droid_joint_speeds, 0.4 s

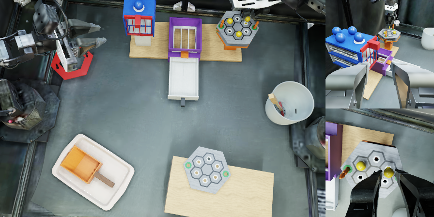R joints -48 10 2 -5 68 28, 328 -192 152, 17 4 -99, 27 -96 0, 17. L joints 30 -55 61 9 8 -9, 151 214 270, 49 -83 -27, -86 -51 0, 29. Camera -225 24 916, 29 2 -96, 10 -99 1

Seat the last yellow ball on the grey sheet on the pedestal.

[0.00, -0.01, 0.03, 0.00, -0.02, 0.00, 0.83, 0.00, 0.00, 0.00, 0.00, 0.00, 0.00, 0.54]
